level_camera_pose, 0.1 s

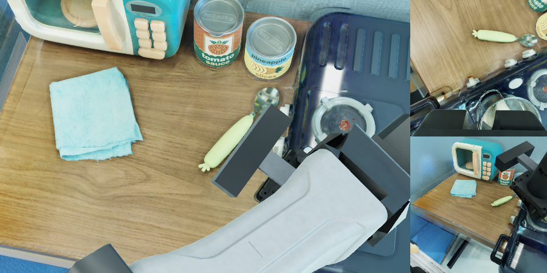R 130 673 180, -14 94 30, 59 -17 79, 6. Camera 756, 0 92 40, 100 0 0
R533668295486594530559483579006

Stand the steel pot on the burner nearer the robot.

R533668295486594530559483579028
